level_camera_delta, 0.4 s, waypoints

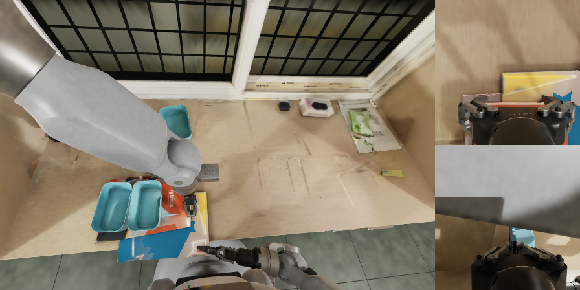R -8 648 -29, -98 0 17, 0 -100 0, 5. L -34 646 126, 8 99 -6, 6 -7 -100, 102. Camera 654, 7 88 47, 100 -8 0

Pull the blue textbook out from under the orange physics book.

R548500503500502500495 L500502501500500500500
